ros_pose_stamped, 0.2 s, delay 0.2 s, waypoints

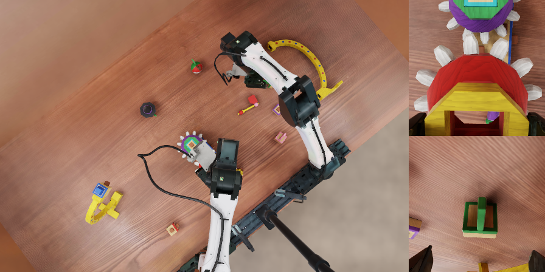R 376 -298 70, -38 -33 -86, 66 -75 -1, 65. L 246 45 193, 24 4 -97, 8 -100 -2, 56. Camera 253 65 1273, 7 -6 -100, -61 -79 0
right_pose: {position: {x: 0.3762, y: -0.2983, z: 0.0697}, orientation: {x: 0.902, y: 0.344, z: -0.244, w: 0.089}}
right_gripper: {position: 0.0648}
left_pose: {position: {x: 0.2458, y: 0.0449, z: 0.1934}, orientation: {x: -0.992, y: -0.038, z: -0.121, w: 0.015}}
left_gripper: {position: 0.0563}

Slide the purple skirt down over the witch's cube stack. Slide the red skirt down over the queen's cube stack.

right_pose: {position: {x: 0.3779, y: -0.2972, z: 0.0718}, orientation: {x: 0.901, y: 0.346, z: -0.246, w: 0.087}}
right_gripper: {position: 0.0640}
left_pose: {position: {x: 0.2458, y: 0.0450, z: 0.1907}, orientation: {x: -0.992, y: -0.042, z: -0.120, w: 0.016}}
left_gripper: {position: 0.0156}
